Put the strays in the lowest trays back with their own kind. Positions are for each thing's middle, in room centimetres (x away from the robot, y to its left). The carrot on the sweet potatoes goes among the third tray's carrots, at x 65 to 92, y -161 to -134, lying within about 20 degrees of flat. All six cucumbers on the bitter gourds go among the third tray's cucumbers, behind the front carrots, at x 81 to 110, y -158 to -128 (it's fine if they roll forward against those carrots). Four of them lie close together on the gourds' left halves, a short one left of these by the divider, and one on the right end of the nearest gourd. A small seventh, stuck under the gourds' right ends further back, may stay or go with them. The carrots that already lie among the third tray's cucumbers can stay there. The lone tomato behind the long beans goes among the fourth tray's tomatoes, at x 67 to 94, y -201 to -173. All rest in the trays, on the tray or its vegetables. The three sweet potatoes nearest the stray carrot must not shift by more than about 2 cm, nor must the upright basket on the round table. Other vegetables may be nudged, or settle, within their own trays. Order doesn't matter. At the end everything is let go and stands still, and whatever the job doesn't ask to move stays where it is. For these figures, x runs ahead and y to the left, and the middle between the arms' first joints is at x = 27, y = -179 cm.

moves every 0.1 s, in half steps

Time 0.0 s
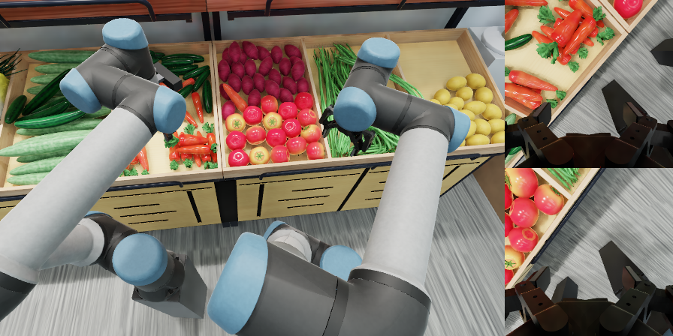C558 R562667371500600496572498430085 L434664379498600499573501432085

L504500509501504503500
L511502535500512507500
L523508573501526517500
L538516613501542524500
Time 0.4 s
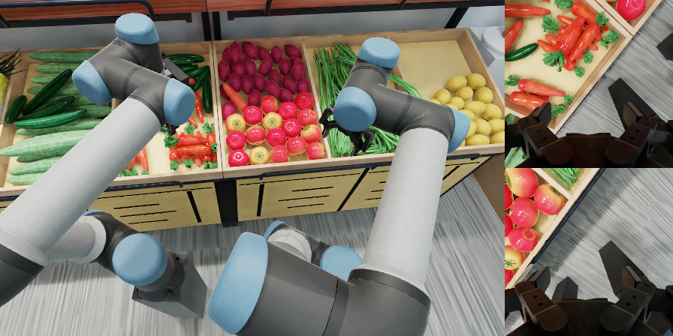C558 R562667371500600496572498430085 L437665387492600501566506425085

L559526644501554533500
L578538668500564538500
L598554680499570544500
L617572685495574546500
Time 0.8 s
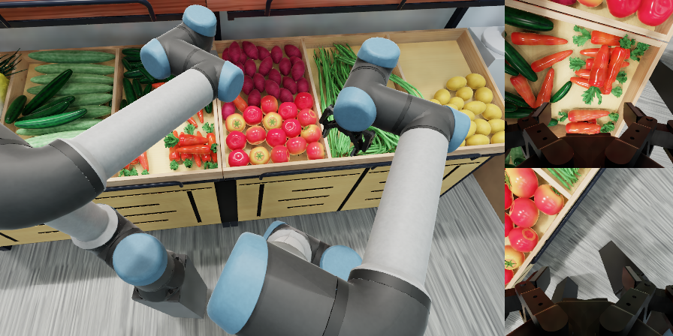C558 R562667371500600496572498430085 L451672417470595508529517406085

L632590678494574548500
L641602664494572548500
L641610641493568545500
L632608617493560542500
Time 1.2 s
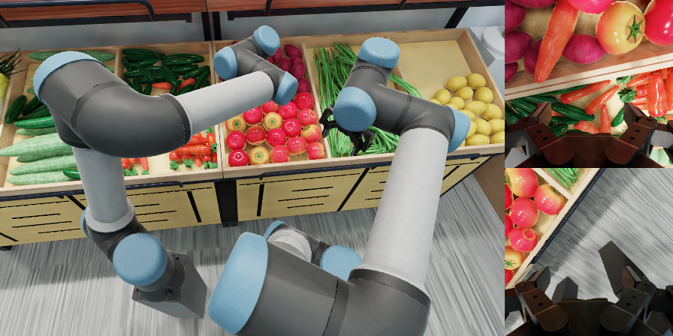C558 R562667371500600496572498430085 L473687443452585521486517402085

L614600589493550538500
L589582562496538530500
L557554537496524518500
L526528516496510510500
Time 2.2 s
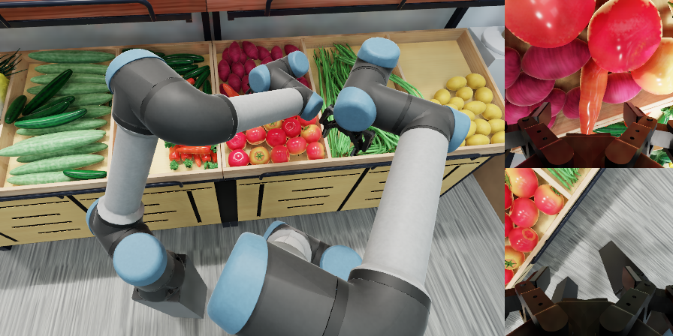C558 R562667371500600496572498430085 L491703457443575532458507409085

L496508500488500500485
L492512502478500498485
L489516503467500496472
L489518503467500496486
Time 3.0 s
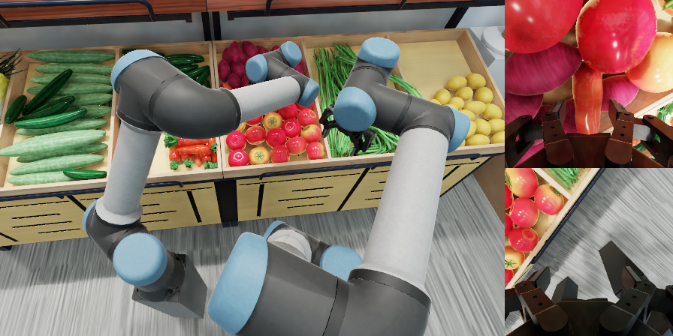C558 R562667371500600496572498430085 L488709458444582515458488410051

L483522504
L489516503
L492510502
L493508500499500502464
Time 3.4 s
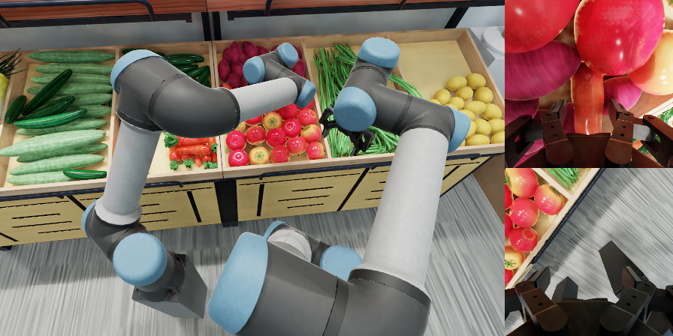C558 R562667371500600496572498430085 L486711459445582514457487410051

L494506501499500502464
L496504500499500502466
L497502501500500500480
L497502501500500500482
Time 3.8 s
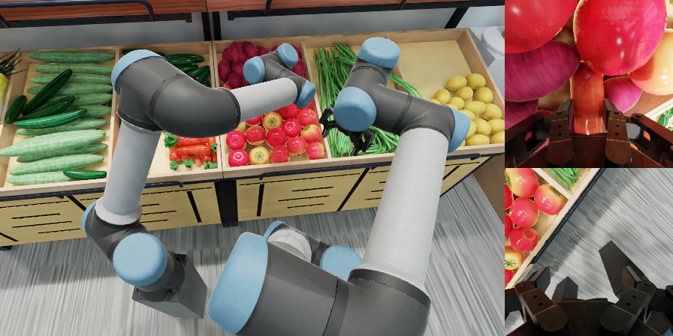C558 R562667371500600496572498430085 L486711459444582514457486411034

L497502501500500500482
L498502499500500500482
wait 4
L498488499
L498476499
L498466499
L499464502
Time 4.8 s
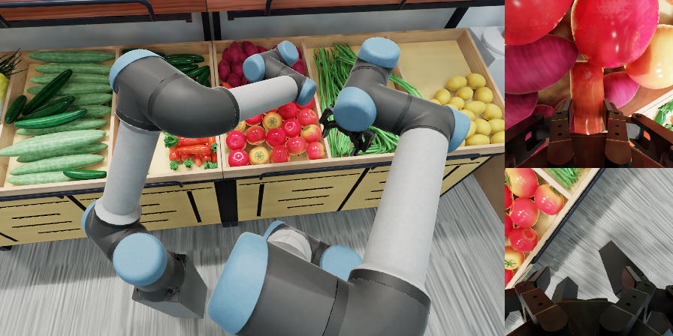C558 R562667371500600496572498430085 L486708458444582514457486411034

L499460502
L499458502
L500458500
L502458501
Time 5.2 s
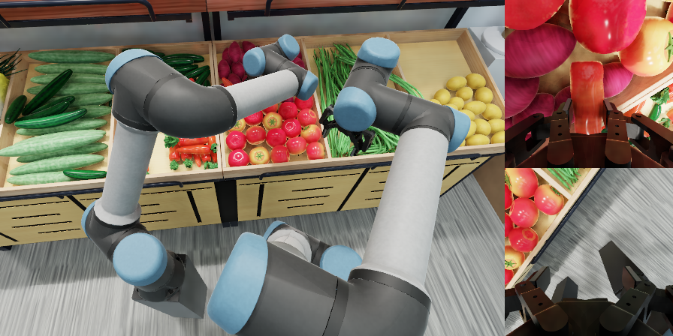C558 R562667371500600496572498430085 L485703458444582514457485411034

L501458503
L501456503
L502468501
L502480501
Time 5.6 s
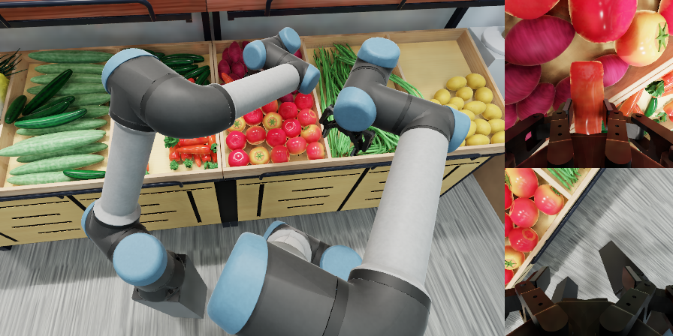C558 R562667371500600496572498430085 L485698459444582514457485411034

L500490500
L502490501
L502490501
L502494501
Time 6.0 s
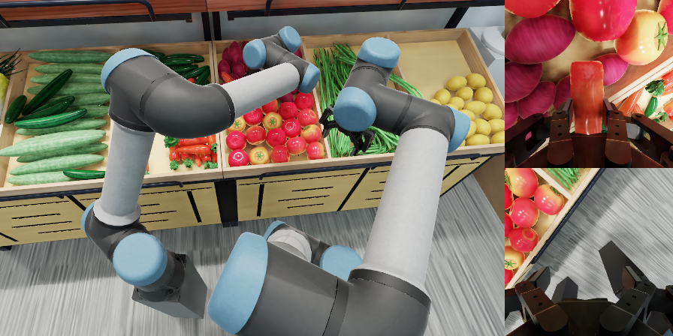C558 R562667371500600496572498430085 L486697459444582514457486411034

hold
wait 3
L488498497
L458494488496504500490
L412488474490512501490
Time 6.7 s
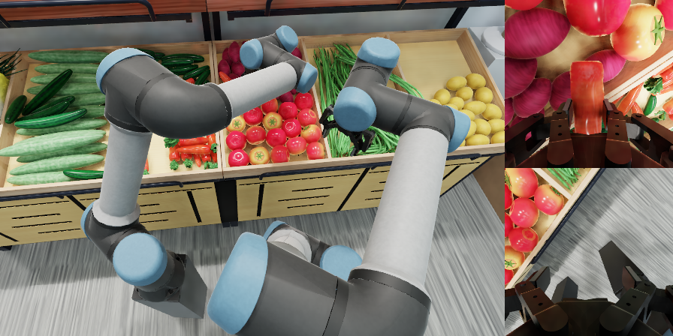C558 R562667371500600496572498430085 L481696457444582514456485411034

L366486458486520501490
L331486438483524501490
L309490417480526502490
L302496399479528504490
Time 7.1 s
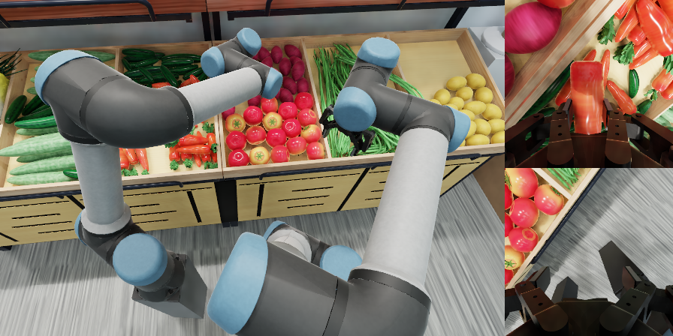C558 R562667371500600496572498430085 L452694446446583513444475421034

L302506383479530504490
L313516373482528503490
L334522372483526504490
L363524383486522503490
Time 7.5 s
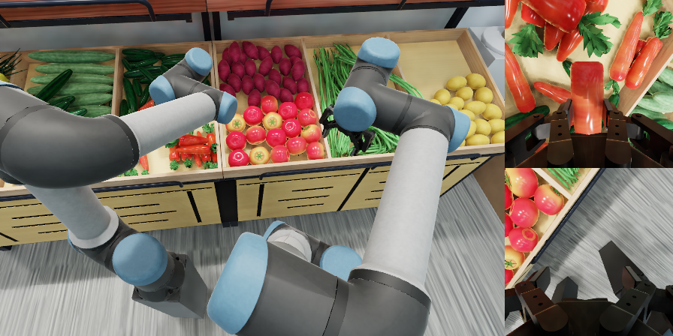C558 R562667371500600496572498430085 L420696423446583513432466435034

L396522405488518504490
L435516439492512502490
L470510472494506501490
L491504492
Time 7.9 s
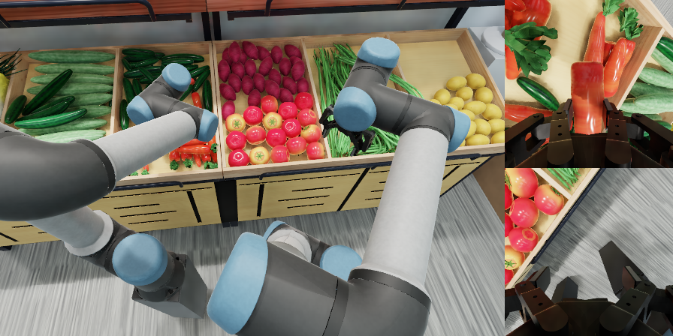C558 R562667371500600496572498430085 L409699413447584512428462442034

hold
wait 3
L498514499493500500490
L498526499487500499490
L498536499480500497490
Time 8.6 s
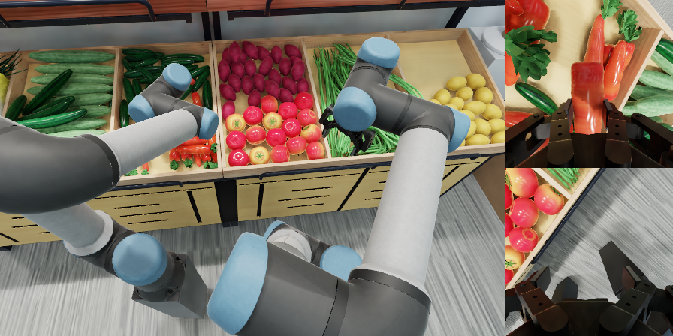C558 R562667371500600496572498430085 L409701413447584508428460444034

L501536498480500497490
L501530498482500498490
L501530498482500498490
L500530500482500498490
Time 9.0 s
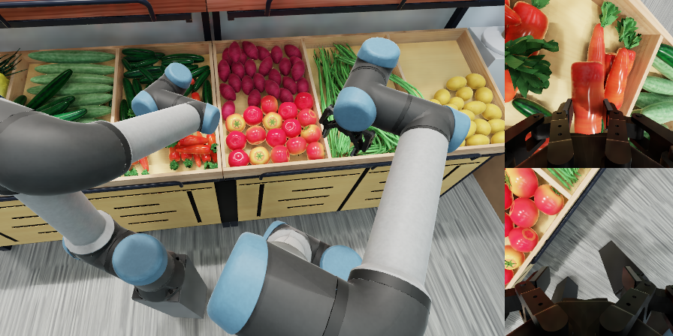C558 R562667371500600496572498430085 L409706413448585500427455448034

L500534500480500497490
L500534500479500499490
L500530500482500498490
L500530500485500498490
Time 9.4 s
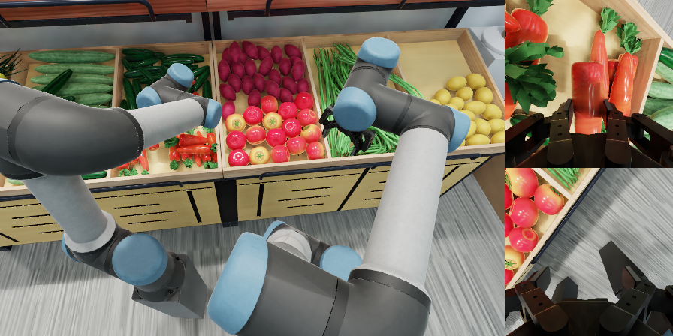C558 R562667371500600496572498430085 L409713412449585489427450454034

L500530500488500497490
L500534500487500499490
L500534500488500500490
L500536500488500500490
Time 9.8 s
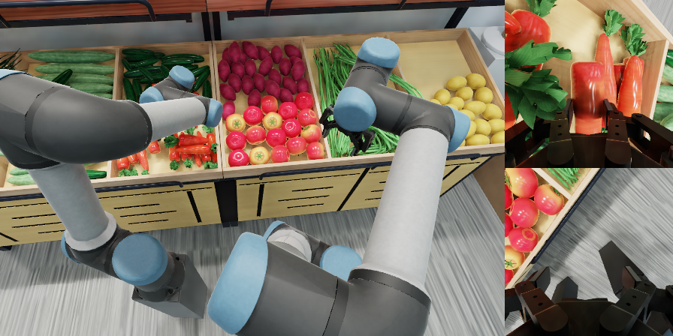C558 R562667371500600496572498430085 L408718412449584482426447458034

L500530500489500498490
L502520501494500499490
L502512501
L502506501500500500514
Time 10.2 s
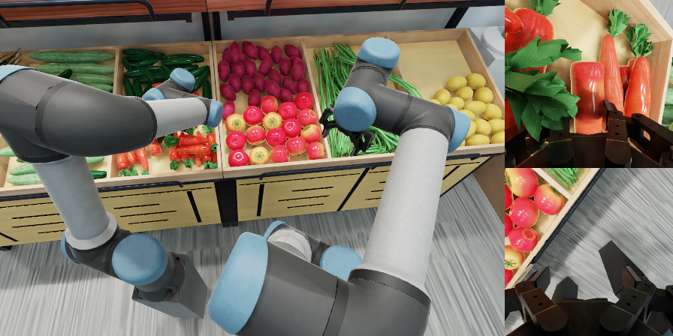C558 R562667371500600496572498430085 L409722412450584479426446460034

L500504500499500502513
L500502500499500502513
L500502500500500500506
hold
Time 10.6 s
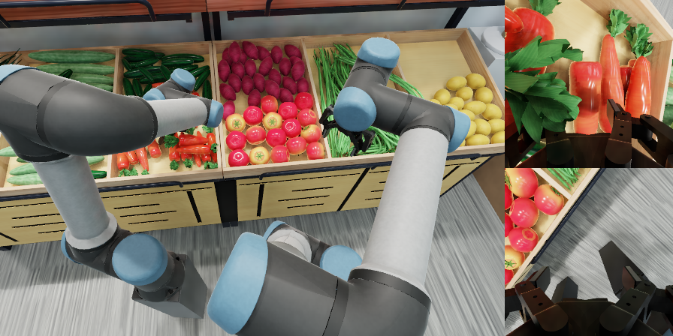C558 R562667371500600496572498430085 L408722412450584479426446460047

hold
hold
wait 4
L503490502
L507478504502500501500
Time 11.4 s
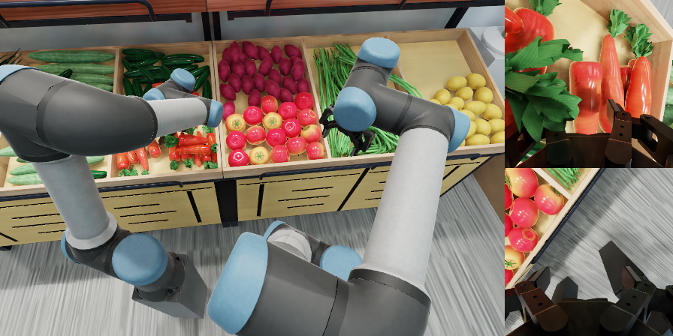C558 R562667371500600496572498430085 L409722412450584479426446460047

L510468506504500500500
L511466505
L511466505504500500500
L513466506
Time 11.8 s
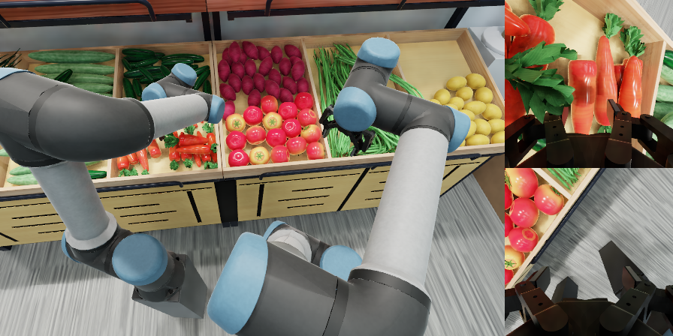C558 R562667371500600496572498430085 L410716413449584481426446459047

L510470506504500500500
L507468504507500500500
L503468502509500501500
L502464501509500501500
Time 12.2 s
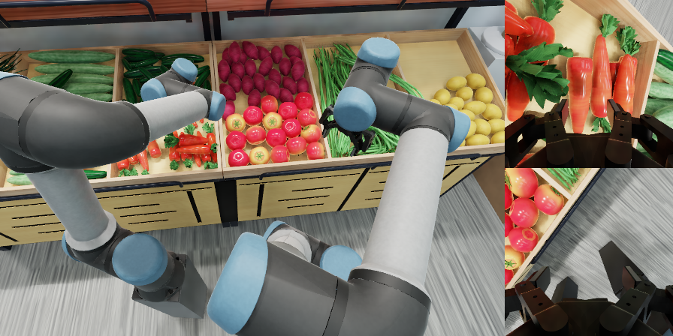C558 R562667371500600496572498430085 L412711413449585484426448457047

L502464501509500501500
L502464501509500501500
L502464501509500501500
L502468501506500501500
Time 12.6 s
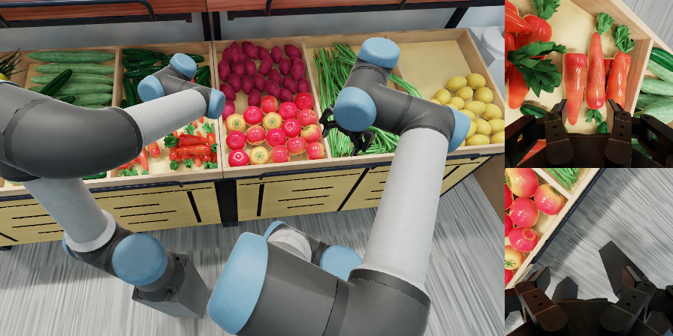C558 R562667371500600496572498430085 L412705414449585488427449455047

L502480501
L502490501
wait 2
L489498495501496498500
L458500484503482495500
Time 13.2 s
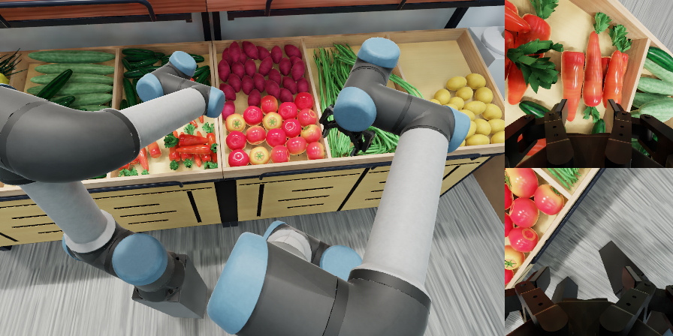C558 R562667371500600496572498430085 L411703413449585488427450453047

L414504464506460490500
L376508442511440486500
L352510420512426484500
L342512402515416483500
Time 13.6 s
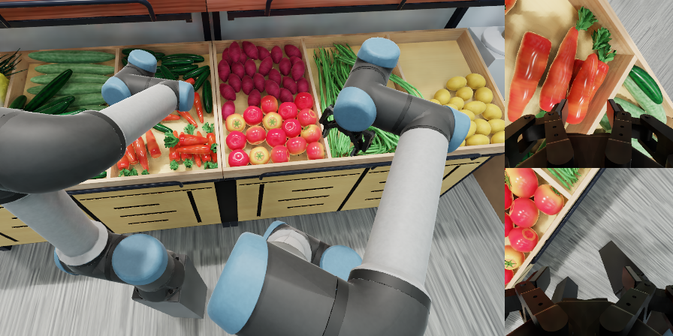C558 R562667371500600496572498430085 L389705403463590477446459426047

L344510387515410483500
L355508380517410484500
L376506381516418486500
L400504391515428488500
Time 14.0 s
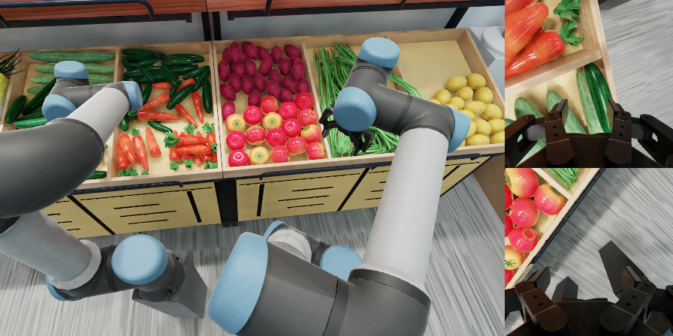C558 R562667371500600496572498430085 L366706385483595472485469406047

L427502413512444491500
L456500442508464495500
L481500474504484498500
L495500492
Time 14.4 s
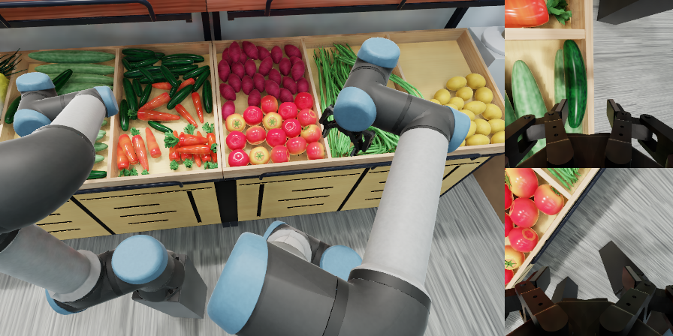C558 R562667371500600496572498430085 L356706373494596474509475404047

hold
hold
hold
L501512503
L500522507
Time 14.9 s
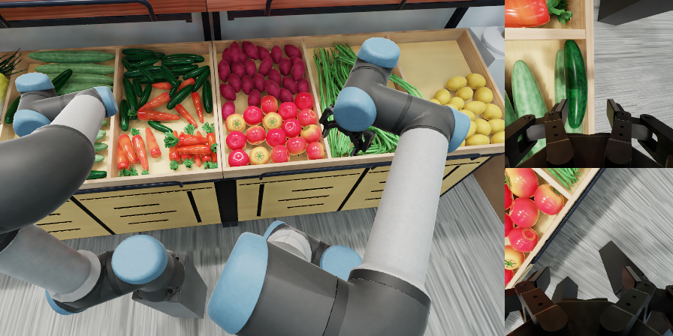C558 R562667371500600496572498430085 L356706373495597474509475404047

L500532512498498499500
L500532512
L501526510
L501526503
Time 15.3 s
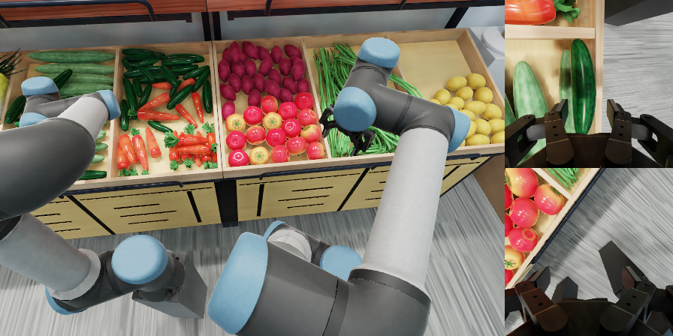C558 R562667371500600496572498430085 L356712375495596474510474404047

L501528498
L500536496
L500536496
L500528496
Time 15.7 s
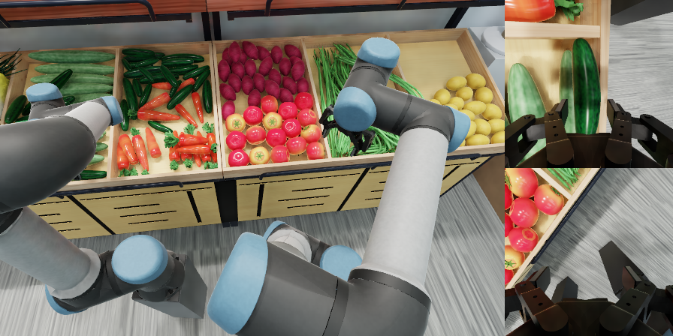C558 R562667371500600496572498430085 L356717375495596474510475404047

L500516496
L500510496
L500508496499500497465
L499506497499500497465
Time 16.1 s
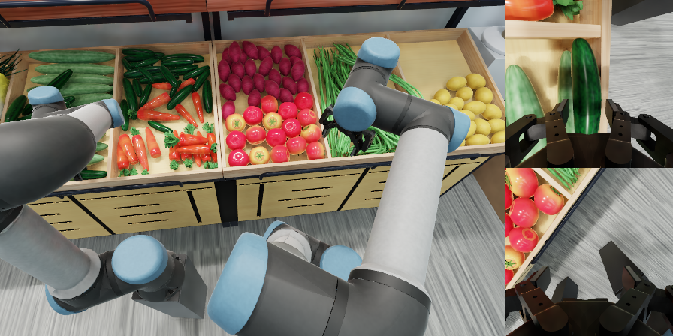C558 R562667371500600496572498430085 L356719374496596474510475404038

L498504499500500500468
L498502499500500500480
L501502498500500500481
L501502498498500499481
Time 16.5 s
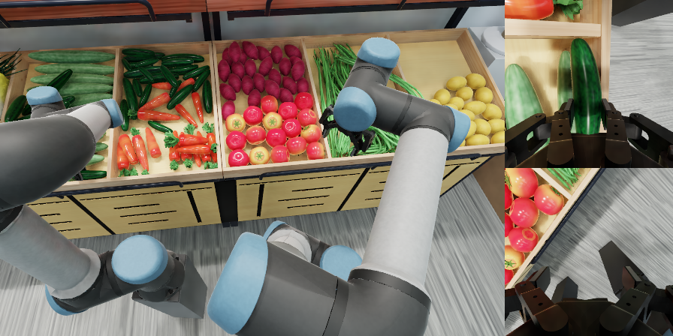C558 R562667371500600496572498430085 L356719374496597474510475404031

L501502498500500500481
hold
hold
hold
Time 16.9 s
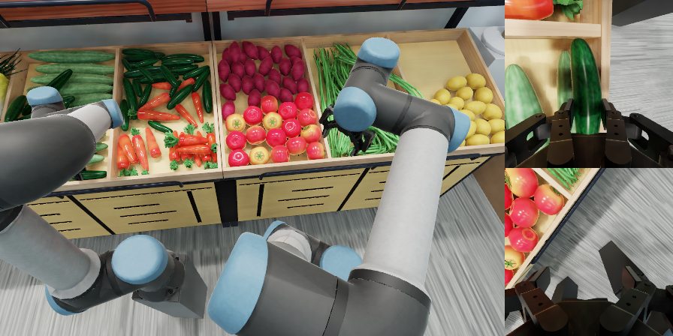C558 R562667371500600496572498430085 L356719374496597475510475404031

hold
L500488500
L500476500504500500490
L500466500506500501490
L500466500509500501490
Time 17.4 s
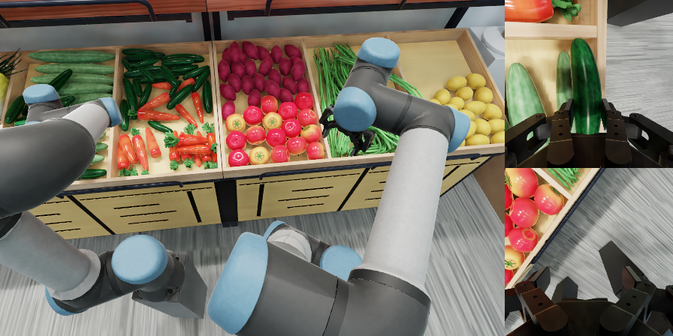C558 R562667371500600496572498430085 L356716374496597476510477403031

L499472502506500501490
L500472504520500503490
L499470506530500504490
L499466506539500505490
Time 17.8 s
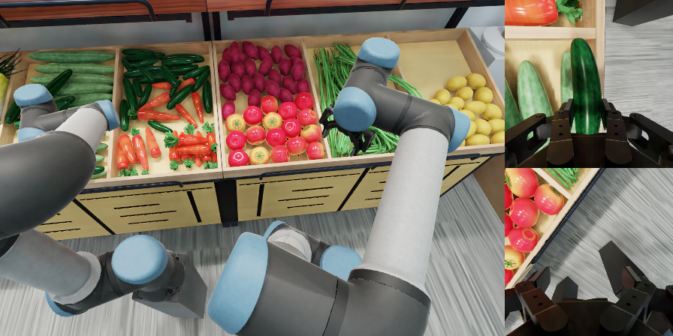C558 R562667371500600496572498430085 L356711374494599488510489401031

L499466506539500505490
L500466504539500505490
L500466504539500505490
L499466506537500504490
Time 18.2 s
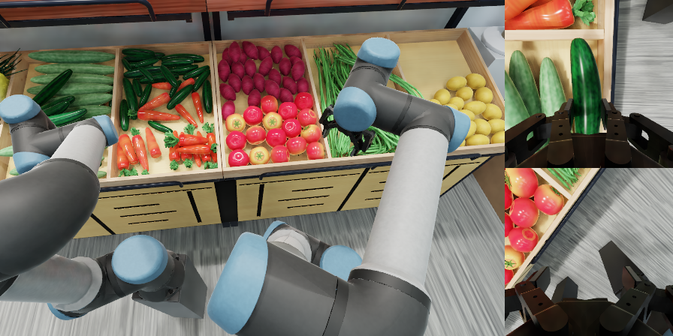C558 R562667371500600496572498430085 L356705375491599512510513401031

L499466506537500504490
L500476504524500503490
L499488502512500503490
L499496502
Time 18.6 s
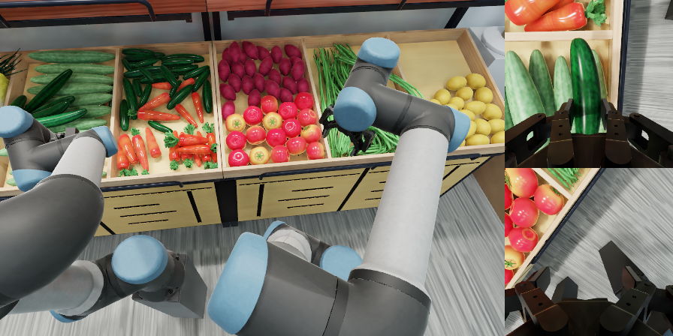C558 R562667371500600496572498430085 L356702375490596524510525404031

hold
L499496502
L499496502
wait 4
L505496529504504498490
